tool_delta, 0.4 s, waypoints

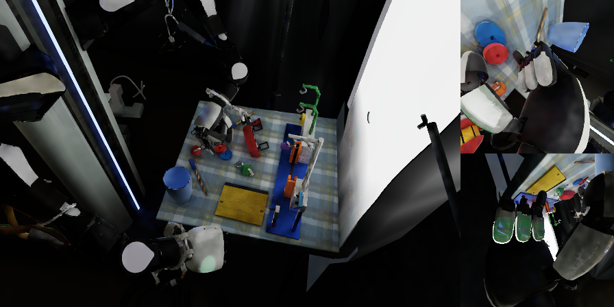R -93 702 300, -16 45 88, -93 -36 2, 65, tips 47 123 71, 58 37 85, 27 85 -4, 45 78 -12, 57 81 -32. L -30 784 632, -2 100 2, -73 0 -68, 51, tips 36 -112 75, 40 -38 82, 18 -76 6, 34 -76 -8, 48 -75 -21. Camera 815, 0 79 61, 100 0 0

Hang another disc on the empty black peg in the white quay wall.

R500500500500500500506t500499500 L500500515500499500506t500501500i500499500
